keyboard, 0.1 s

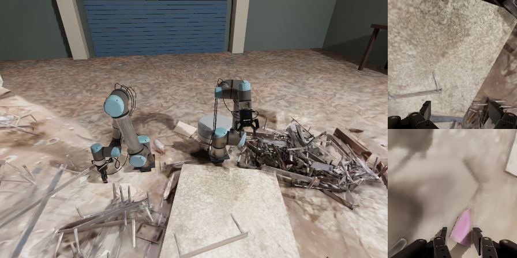R -677 1196 1184, 0 100 -1, 34 -2 -94, 43. L 324 720 1069, 8 88 -48, 99 -1 15, 88. Camera 1206, 0 53 85, 100 0 0

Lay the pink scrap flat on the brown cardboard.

-
